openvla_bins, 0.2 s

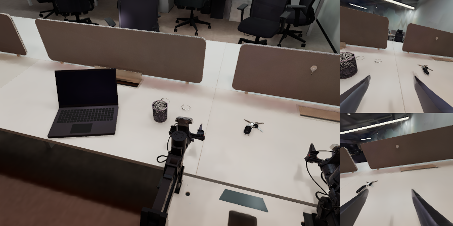R 648 153 981, 20 -65 73, 96 27 -2, 88. L 103 58 1102, 38 -59 71, 91 12 -39, 88. Camera 939, 0 -73 -68

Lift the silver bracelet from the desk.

128 128 128 128 128 128 255 126 124 128 123 125 129 139
